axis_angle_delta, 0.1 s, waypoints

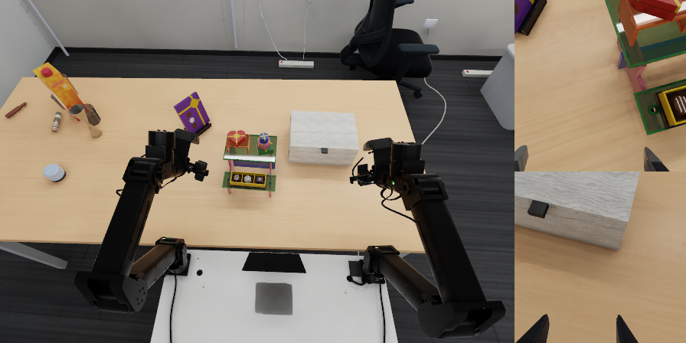R 255 -272 191, 66 14 -74, 21 -98 1, 40. L 263 259 192, 61 -20 -76, -32 -95 -1, 70. Camera -189 31 905, 51 3 -86, 4 -100 -2

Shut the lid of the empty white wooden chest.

right position: -0.5 -0.3 0.0; rotation: 0.45 0.69 0.57 0.9; gripper: 4.0
left position: 0.0 -0.1 0.0; rotation: 0.66 -0.70 -0.28 0.1; gripper: 7.1
